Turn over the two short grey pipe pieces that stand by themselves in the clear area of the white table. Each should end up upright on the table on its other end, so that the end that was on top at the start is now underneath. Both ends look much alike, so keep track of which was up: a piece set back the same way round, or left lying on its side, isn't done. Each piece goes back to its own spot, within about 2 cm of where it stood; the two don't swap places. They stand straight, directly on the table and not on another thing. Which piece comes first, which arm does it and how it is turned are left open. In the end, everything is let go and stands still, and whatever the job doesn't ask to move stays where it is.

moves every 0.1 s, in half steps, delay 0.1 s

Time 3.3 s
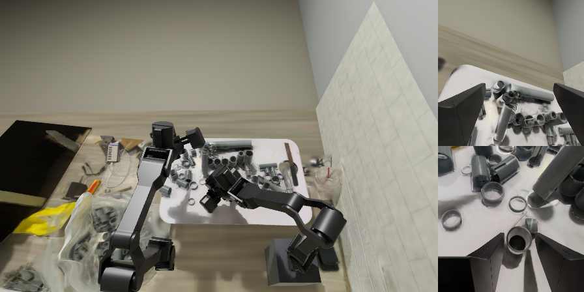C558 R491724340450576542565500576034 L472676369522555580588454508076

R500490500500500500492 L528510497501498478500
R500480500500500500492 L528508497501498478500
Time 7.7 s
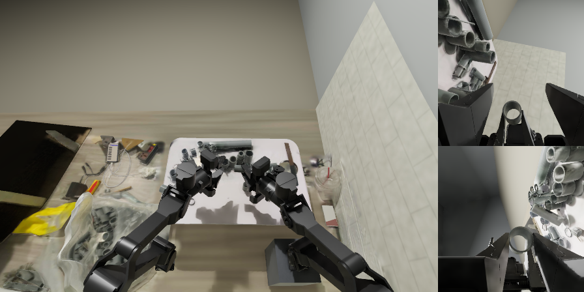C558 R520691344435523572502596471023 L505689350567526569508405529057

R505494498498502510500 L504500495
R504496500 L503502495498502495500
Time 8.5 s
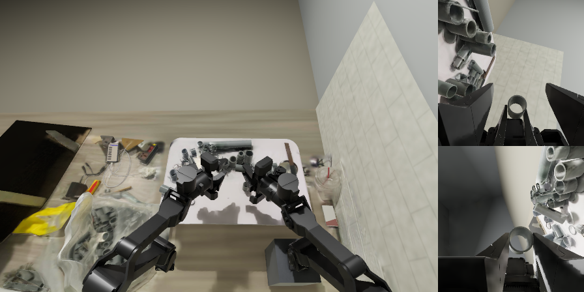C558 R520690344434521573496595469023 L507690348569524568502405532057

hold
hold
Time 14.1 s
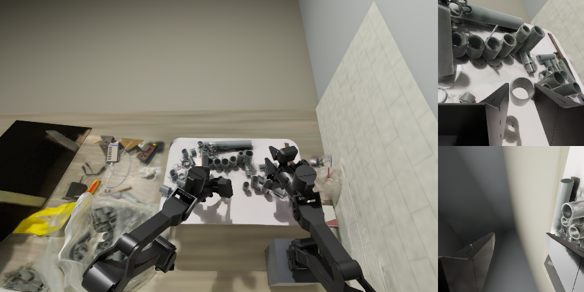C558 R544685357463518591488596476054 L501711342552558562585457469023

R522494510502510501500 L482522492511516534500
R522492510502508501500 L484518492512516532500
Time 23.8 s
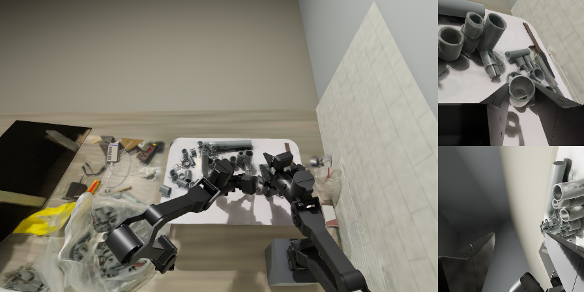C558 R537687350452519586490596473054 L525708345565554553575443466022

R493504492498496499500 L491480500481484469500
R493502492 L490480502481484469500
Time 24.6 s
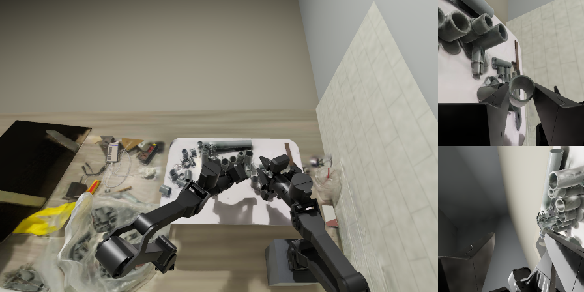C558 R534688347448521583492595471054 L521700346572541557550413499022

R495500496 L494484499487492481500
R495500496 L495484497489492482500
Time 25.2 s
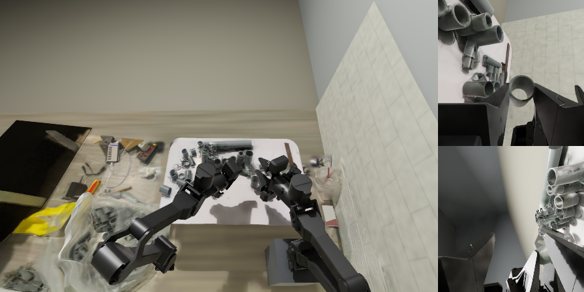C558 R533688346447520582492595471054 L520696346574534558533407513022

R497502497500498500500 L496490498493496490500
R497502497 L496492498492496488500
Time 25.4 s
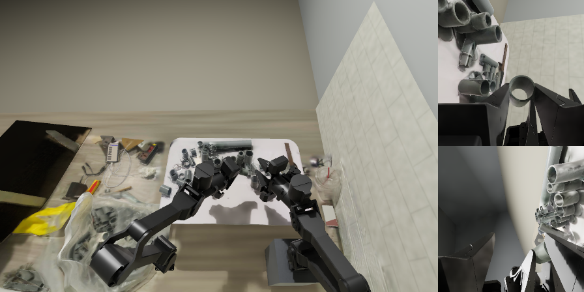C558 R533688346446520582492595471054 L519695345574533558531406515022

R497500497498498499500 L496490498491496487500
R497500497 L496490498492498488500
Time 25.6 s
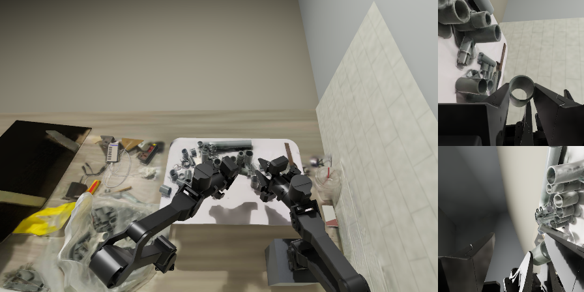C558 R533688346446521582492595471054 L519694345575531559525405519022

R498500499 L496490498494498489500
R496500498500498500500 L496492498494496489500
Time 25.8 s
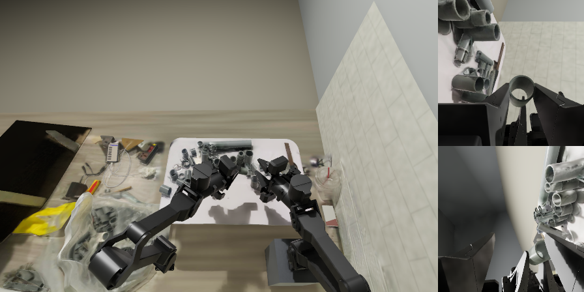C558 R533688345446521581492595470054 L518693345575530559522405520022

R497502497 L497490497492496488500
R497500497 L496490498492498488500
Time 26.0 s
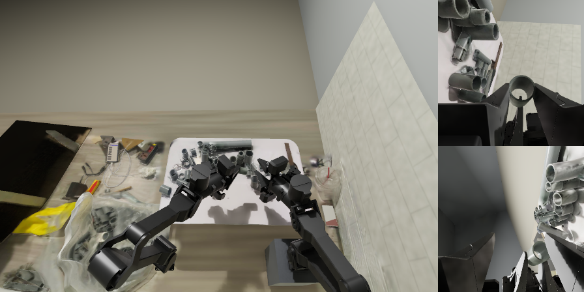C558 R532688345445521581493595470054 L518692345576528559518404523022

R497502497500498500500 L496490498492498488500
R497502497 L496492498492496490500
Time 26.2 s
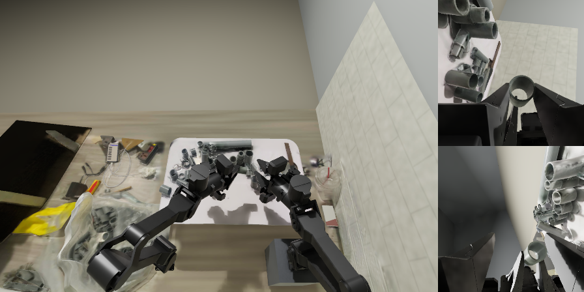C558 R532688345445521581493595470054 L517692345576527559513404526022

L497496497494498493500
R497500497500498500500 L496494498495498491500
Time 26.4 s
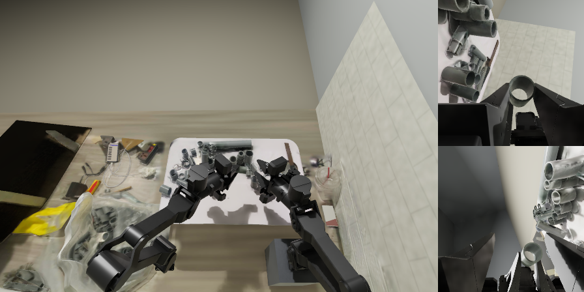C558 R532689345445521581493595470054 L517691345576526559510405529022

R495500496 L496492498493498490500
R495502496500496500500 L496492498495498491500
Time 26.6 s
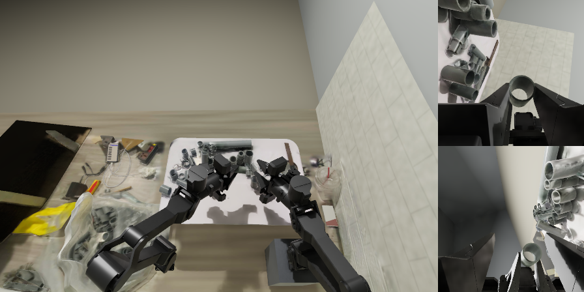C558 R532688344444521580493595470054 L517690345576525560507405531022

L501494498
hold
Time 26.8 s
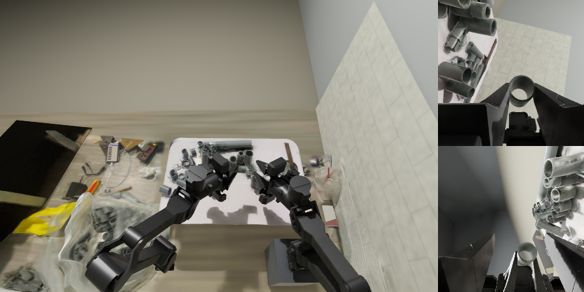C558 R532689344443521580493595470054 L517690345576524560505405532022

hold
hold
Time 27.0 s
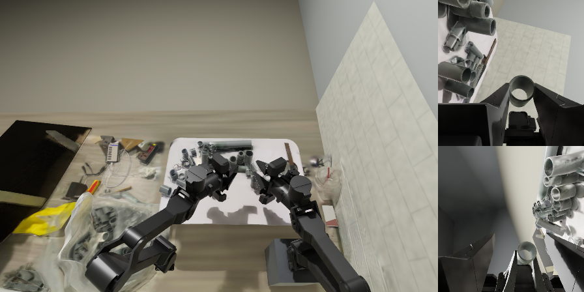C558 R531689344443521579493595470054 L517690345577524560505405532022

hold
R494502499
R489504499500496500500
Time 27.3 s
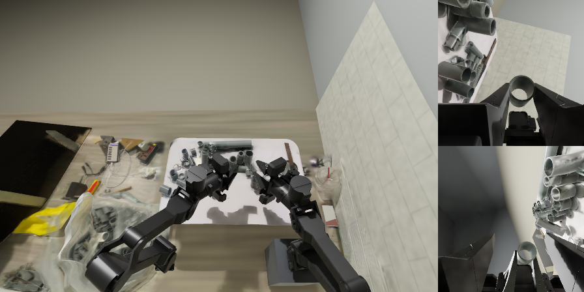C558 R531689344443521579493595470054 L517690345577524560505405532022

R483504499
R478504499500494500500
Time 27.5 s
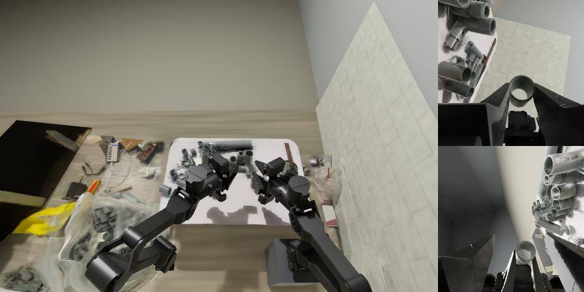C558 R529689344441521578494595470054 L517690345577524560505405532022

R472506498500492500495
R476504500500494500495
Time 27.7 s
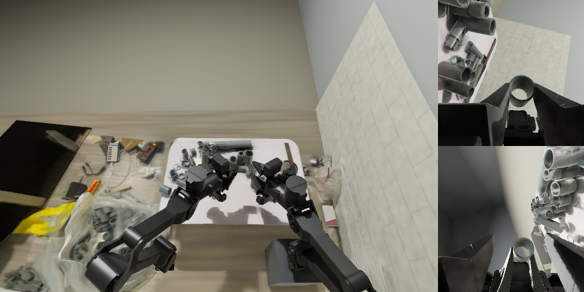C558 R527690344440521577495595470050 L517690345577524560505405532022

R474504499499494502494
R476504500500494500500
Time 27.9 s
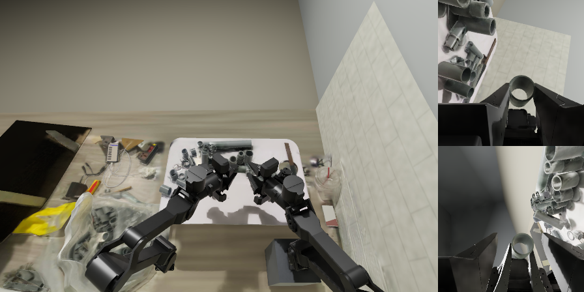C558 R524690343438521575496595470047 L517690345577524560505405532022

R478504501500492500493
R479502502500492500500
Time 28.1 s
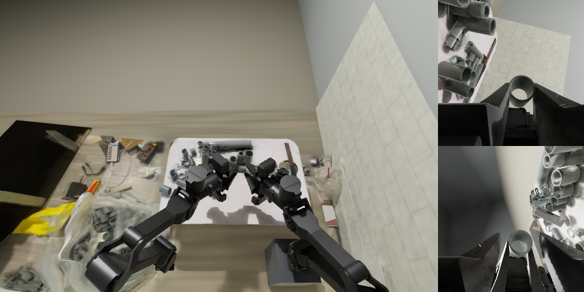C558 R522691343436521574496595469043 L517690345577524560505405532022

R486500502500496500493
R491500500500496500500
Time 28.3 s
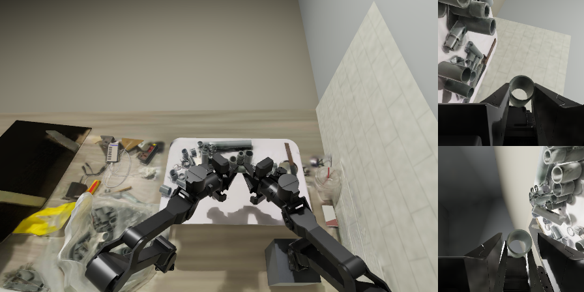C558 R520691343434521572497595469038 L517690345577524560505405532022

R497500501500498500495
R500498500500498500492
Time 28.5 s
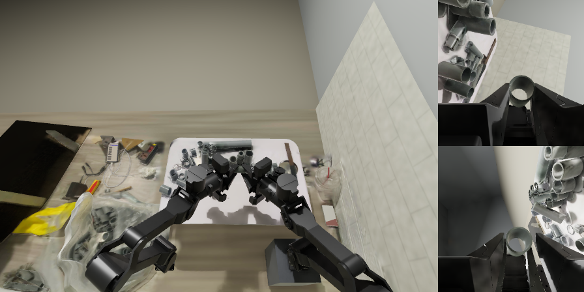C558 R520691344434521572497595469034 L517690345577524560505405532022

R498498499500500500495
R499498502502500501492
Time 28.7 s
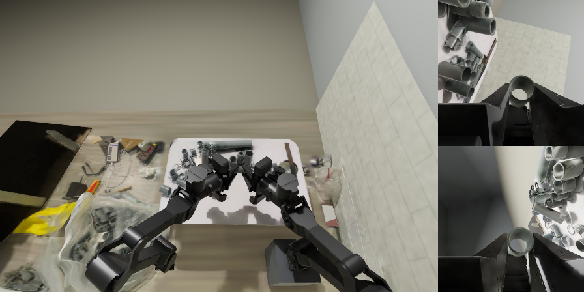C558 R520691344434521572497595469027 L517690345577524560505405532022

R498500499500498500495
R502500501500500500492
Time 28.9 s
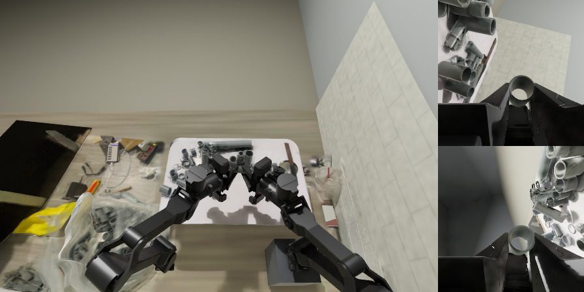C558 R519691343433520571497595470023 L517690345577524560505405532022

R500500500500500500495
R500504500500500500495
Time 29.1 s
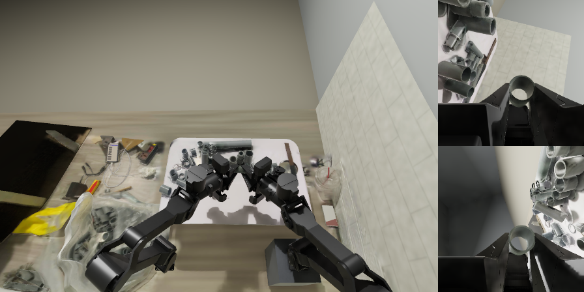C558 R519690343433521572497595470023 L517690345577524560505405532022

R500502500500500500506 L498502499500500500532
L498502499500500500532
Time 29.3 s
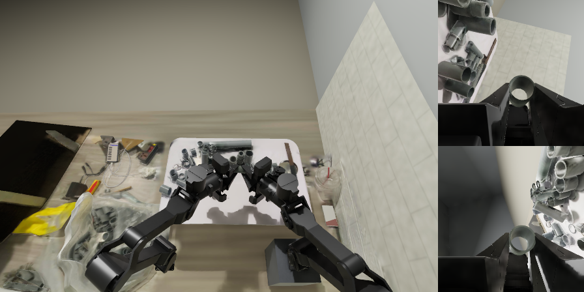C558 R519691343433521572497595470023 L517690345577524560505405532033

R507500499 L491500505500498500521
R512498499 L482500509
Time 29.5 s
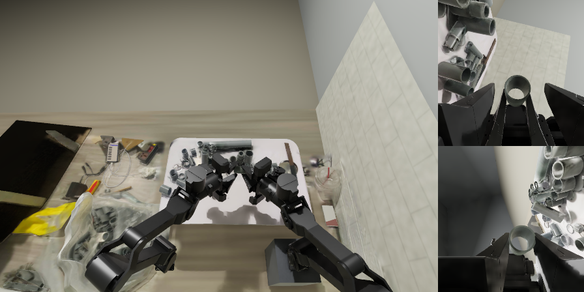C558 R520691344434521572497595469023 L516690345576524560505405531055

R513502501503500495500 L478496514500496500500
R508506502503500488500 L480496515500494500500
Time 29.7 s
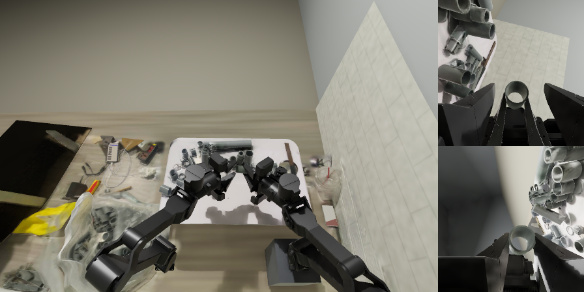C558 R522692344434522572498595469023 L514690346576524561504405532053

R503512503507498481500 L483492517503492499500
R500518504509498476500 L485492517503492499500
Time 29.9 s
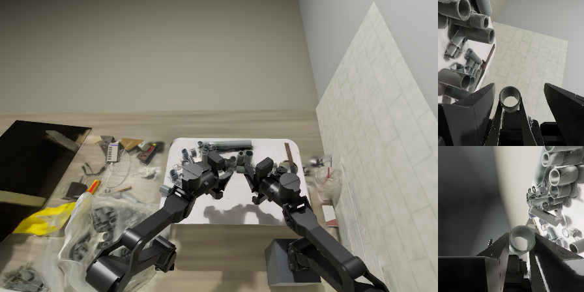C558 R522693344435525572504596471023 L512689348574523563503405532053

R496520505511498472500 L485494517502492501500
R496520505510496469500 L485494517502492501500
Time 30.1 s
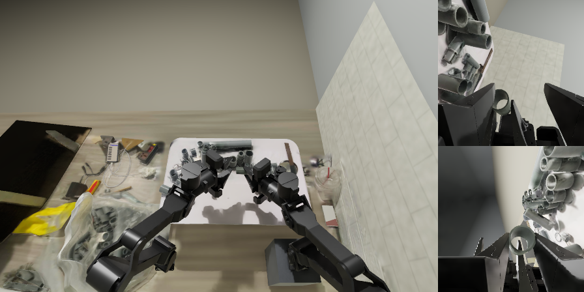C558 R522695344437528572514596475023 L511688350573522565502405531053

R498520504508496468500 L485494517502492501500
R498520504508496468500 L485494517502492501500
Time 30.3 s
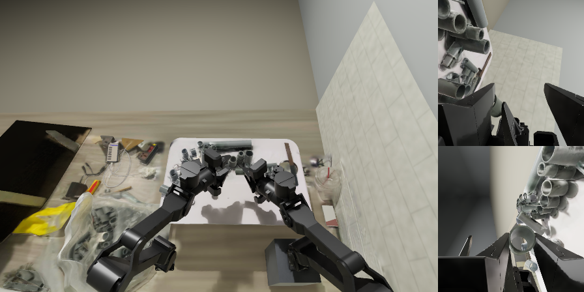C558 R522697344439533572525594478023 L509687351571522567501405530053

R497522501507494470500 L485492517501492498500
R498520504510494469500 L485496517501492498500
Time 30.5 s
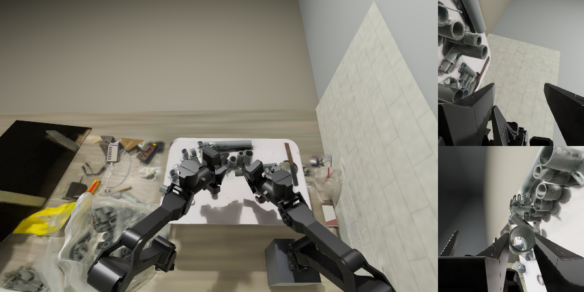C558 R521699345442538572536591481023 L508687353569522569500405530053

R499520502510492469500 L486496516500492500500
R497520501508492468500 L483492517502492501500
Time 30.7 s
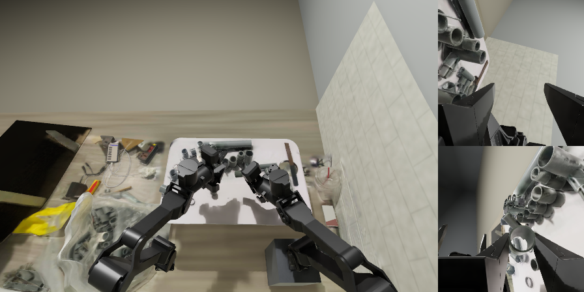C558 R521701345444542571546588485023 L506686355567521571499404529053

R500520500508492468500 L483492517502492501500
R500518500508492468500 L483494517503492499500
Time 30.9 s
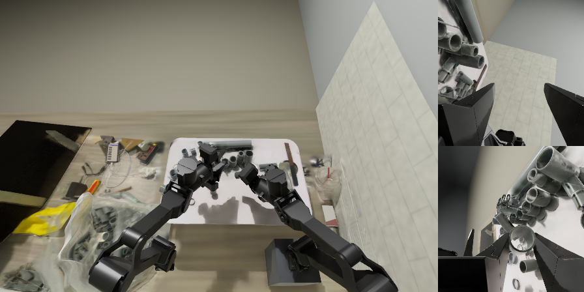C558 R521703345446546570556582489023 L504685357565521573499404529053

R500520500508490468500 L484494515503492499500
R500520500508488468500 L484496515500492500500
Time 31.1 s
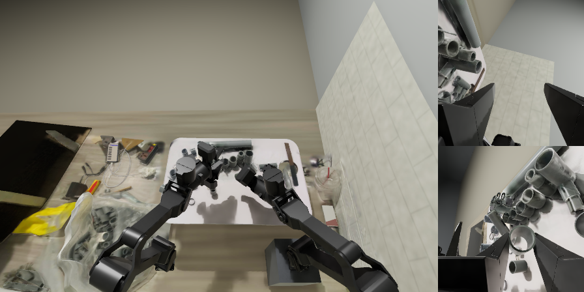C558 R521705345449550570565576493023 L503685358563520575498404528053

R501518498509488467500 L483494517500492500500
R501518498509488467500 L484494515503492499500
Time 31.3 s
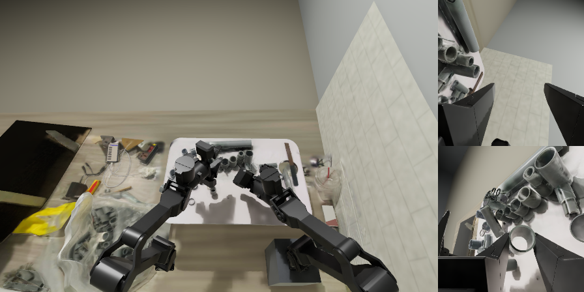C558 R521707344452554569573568498023 L501684359561520577497404528053

R501518498507488466500 L488494512503494499500
R503518499506488468500 L490498508500496500500
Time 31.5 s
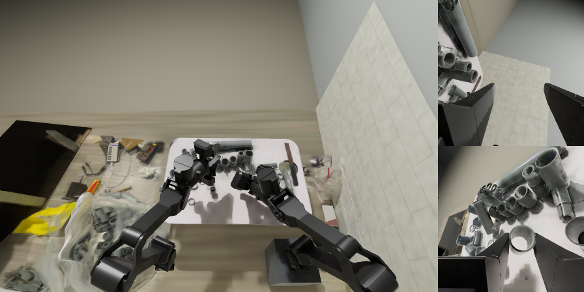C558 R521709344455558569581559503023 L500683361559519579496404526053

R502516496506486468500 L493500506
R502518496506484468500
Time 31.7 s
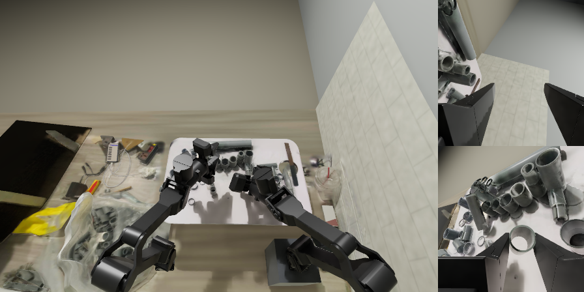C558 R521711344459561568587549508023 L499683362557519579496404527053

R502516496507484466500
R503514497507484466500
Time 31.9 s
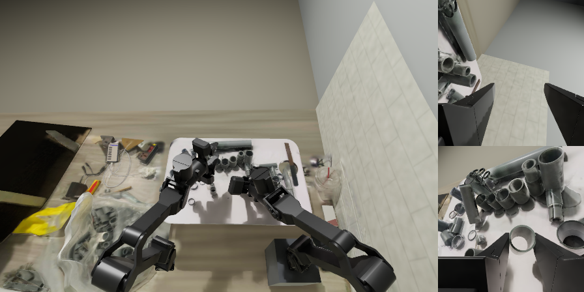C558 R522712343462564566591539515023 L499683362558519579496404527053

R504514495507484466500
R504514495506482468500
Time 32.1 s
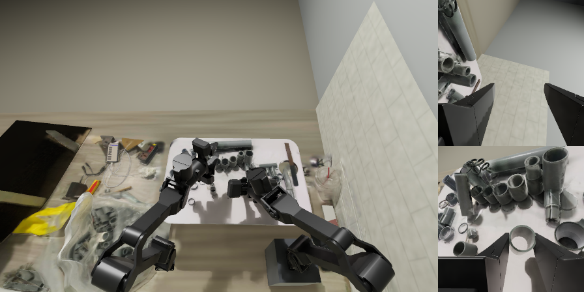C558 R522714343466567566594527521023 L499683362558519579496404527053

R503514497504486473500
R501514498503488479500
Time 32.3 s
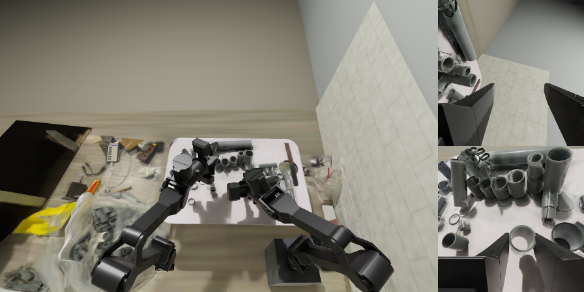C558 R522715342469570565595516527023 L499684362558520579496404527053

R503512499503492484500
R501508498503494488500
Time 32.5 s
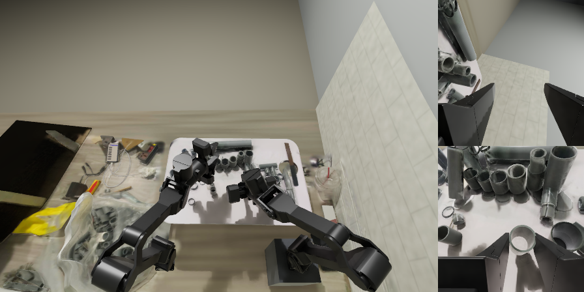C558 R522717342471571565595511530023 L499684362558520579496404527053

R501508498502494490500
R500508500502494492500
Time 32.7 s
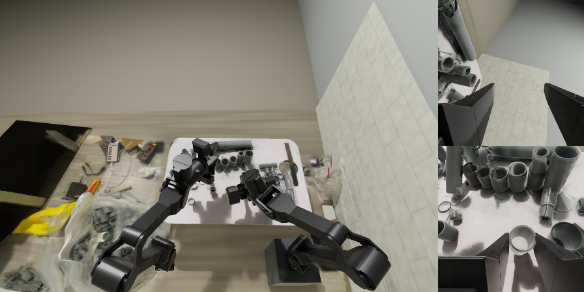C558 R522717342472571565594508532023 L499684362558520579496404527053

R500510500501496494500
R501510498501498494500
